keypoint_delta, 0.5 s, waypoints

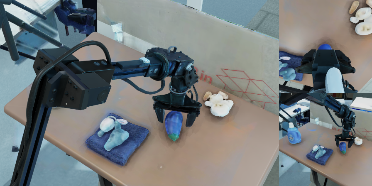R 78 620 520, 1 100 0, 98 -1 -20, 50. Camera 655, 0 72 69, 100 0 0

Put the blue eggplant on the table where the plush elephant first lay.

R500499501523501496480501506
